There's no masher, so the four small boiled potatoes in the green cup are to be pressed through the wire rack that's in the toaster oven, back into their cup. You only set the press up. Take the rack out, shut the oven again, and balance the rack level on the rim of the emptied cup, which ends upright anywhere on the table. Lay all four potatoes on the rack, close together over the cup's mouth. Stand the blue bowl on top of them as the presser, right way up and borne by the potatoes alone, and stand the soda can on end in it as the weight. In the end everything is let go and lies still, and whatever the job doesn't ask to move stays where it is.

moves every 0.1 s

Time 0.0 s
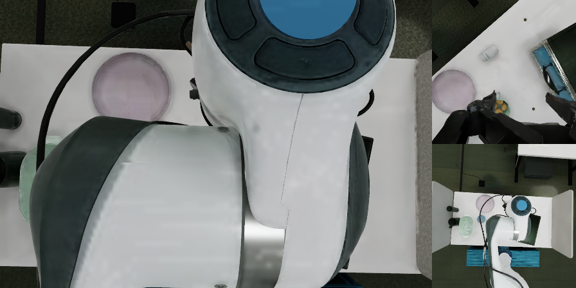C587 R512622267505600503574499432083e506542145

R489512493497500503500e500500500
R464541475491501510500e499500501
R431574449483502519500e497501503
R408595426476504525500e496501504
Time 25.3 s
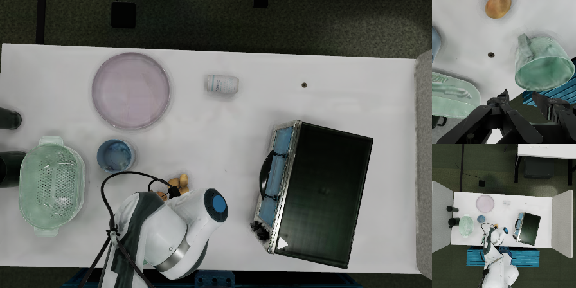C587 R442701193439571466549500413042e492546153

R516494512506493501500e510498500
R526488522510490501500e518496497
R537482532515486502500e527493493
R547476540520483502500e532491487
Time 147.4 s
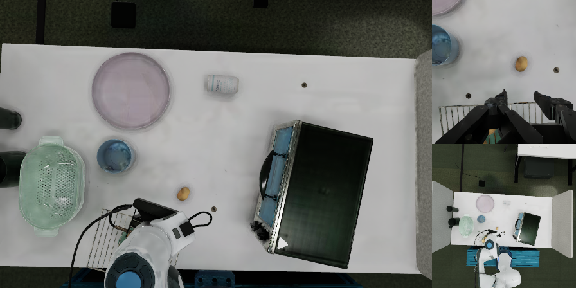C587 R472695207499600501594501467047e501540125

R516544524498512499500
R517549525498512499500
R514545521498510499500
R511543518498509500500
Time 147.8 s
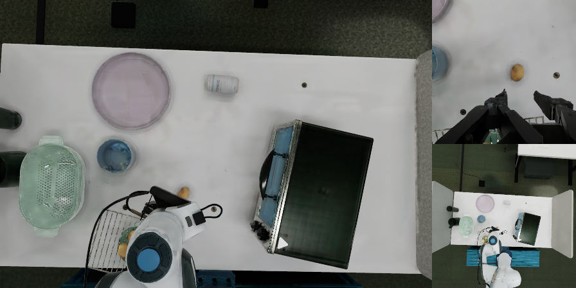C587 R476704212499600501591501459047e500541137

R508540516498507500500
R507537514499506499500
R506534512499506499500
R505531510499506499500
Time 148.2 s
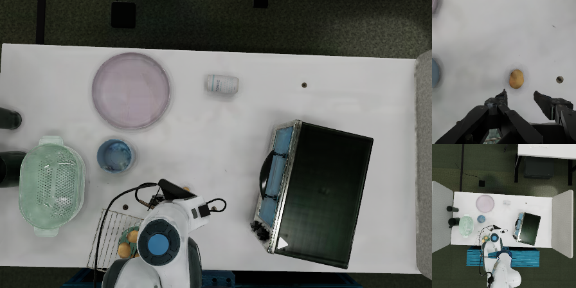C587 R479711214500600500589501455047e499543147

R504527509499505500500
R504525509499504500500
R504524508499504500500
R504524508499504500500
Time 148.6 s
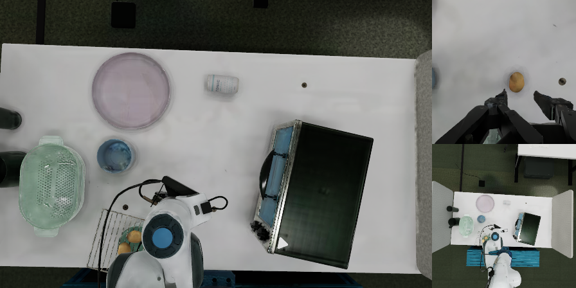C587 R479714215499600500588501453047e499544152

R504524508499504499500
R504522507499504499500
R503520506499503499500
R501518504
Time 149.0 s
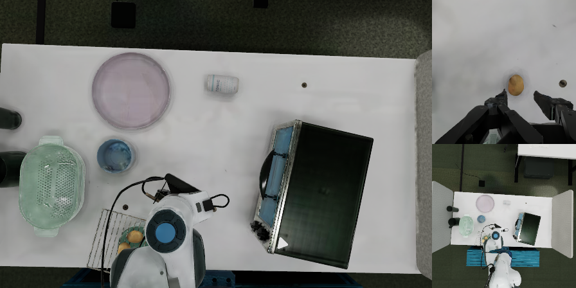C587 R480716216500600499588500452047e499545155

R500516504
R500515503
R500515503
R500514502
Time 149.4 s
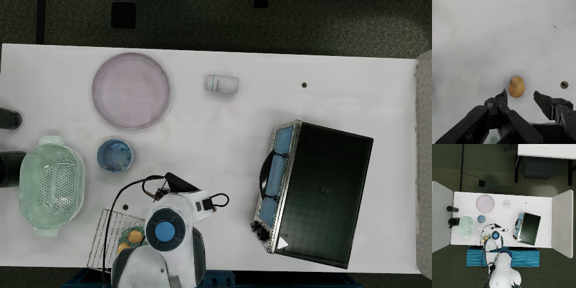C587 R480717217500600500587500451047e499546156

R500512500
R500508499
R500504499
hold
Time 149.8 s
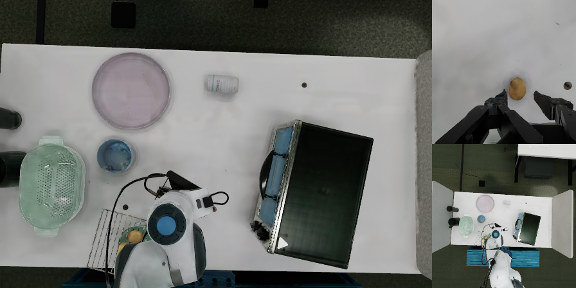C587 R480721217500600499587499450047e499548160

R500497500
R500496500
R500496499
R500496499
R500496499
R500496499
R500496499
R500496499
R500505498501501500507
R500512498501502500507
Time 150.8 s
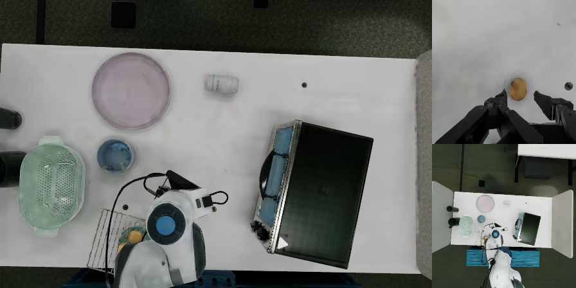C587 R480721218500600499586500450051e498548161

R501518497500503500507
R501522496
R501525496499503500500
R500524497
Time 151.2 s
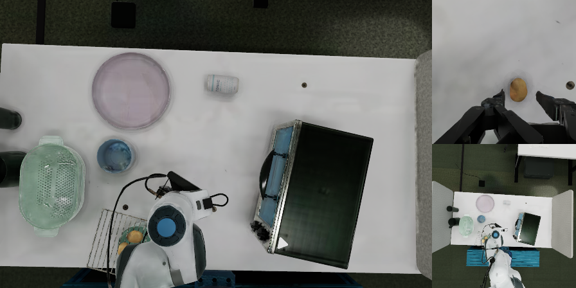C587 R480723217500600500585500447055e498549162

R500523498
R500522499
R500521500500502500500
R499521501
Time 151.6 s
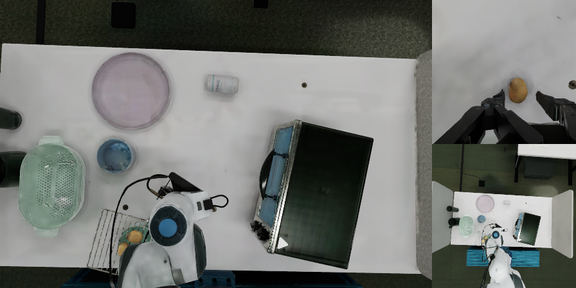C587 R480726217500600500584500446055e497551165

R499519501
R499517501
R499514501
R500513502
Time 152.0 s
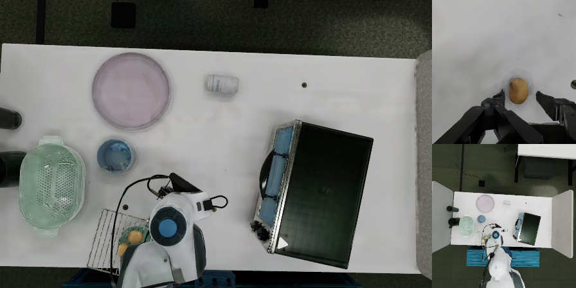C587 R480727216500600500584500446055e496552167

R500512502
R500512502
R500511502
R499509501
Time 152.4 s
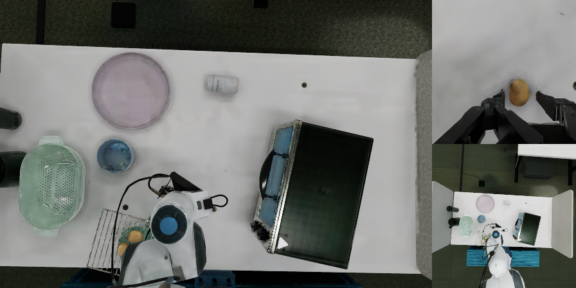C587 R480730217500600500584500445055e496553169

R499505501
hold
hold
R501497500
